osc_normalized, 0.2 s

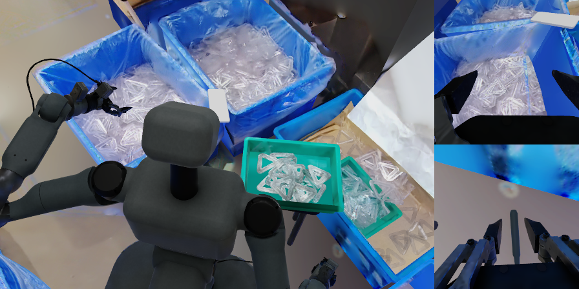R 114 -522 85, 58 -30 -75, -41 -91 5, 35. L 424 375 546, 71 -43 -55, -60 -78 -17, 101. Camera -434 -190 1720, 53 13 -84, 23 -97 0

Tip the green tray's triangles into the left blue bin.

[0.008, 0.017, 0.156, 0.019, 0.016, 0.005, 0.29, -0.005, -0.138, 0.028, 0.054, -0.042, -0.127, -1.00]
